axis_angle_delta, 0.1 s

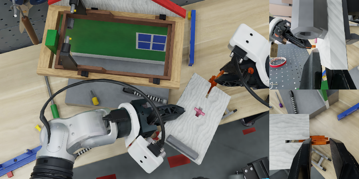R 282 -159 114, 26 59 -76, 66 -68 -30, 25. L 228 -51 138, 1 -93 -37, -16 37 -92, 7. Camera 116 59 791, 26 -6 -96, -24 -97 0

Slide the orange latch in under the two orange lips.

right position: -0.3 0.8 0.0; rotation: 0.80 0.48 0.37 4.1; gripper: 0.0
left position: 0.5 0.2 -0.2; rotation: 0.60 -0.16 0.78 1.4; gripper: 0.0
